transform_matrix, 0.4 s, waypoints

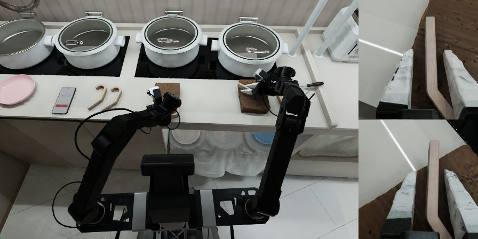R 526 -361 54, 52 66 -55, 78 -62 -1, 33. L 461 74 53, 81 21 -55, 25 -97 0, 32. Camera -94 -30 834, 50 0 -86, -3 -100 -2
right matrix: 0.344 0.781 0.521 0.526 0.423 -0.624 0.657 -0.361 0.838 -0.006 -0.545 0.054; gripper: 0.033
left matrix: 0.531 0.255 0.808 0.461 0.137 -0.967 0.215 0.074 0.836 -0.003 -0.548 0.053; gripper: 0.032

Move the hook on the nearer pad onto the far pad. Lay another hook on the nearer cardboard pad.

right matrix: 0.341 0.778 0.529 0.506 0.424 -0.629 0.652 -0.340 0.839 0.002 -0.544 0.104; gripper: 0.034
left matrix: 0.524 0.257 0.812 0.452 0.147 -0.966 0.211 0.105 0.839 0.009 -0.544 0.103; gripper: 0.034
